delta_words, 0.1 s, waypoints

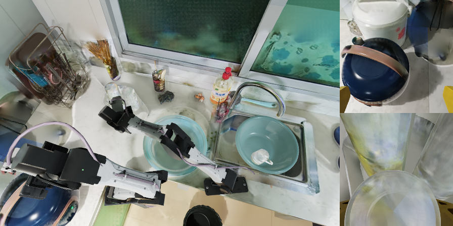R -274 894 516, -21 61 76, 96 -2 28, 66. L -400 577 131, -80 60 11, 13 0 99, 94. Camera 972, -1 87 49, 100 1 0

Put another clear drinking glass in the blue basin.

R left 1 up 1 near 1 tipaway 1 close 41 L right 0 tipaway 0 open 1
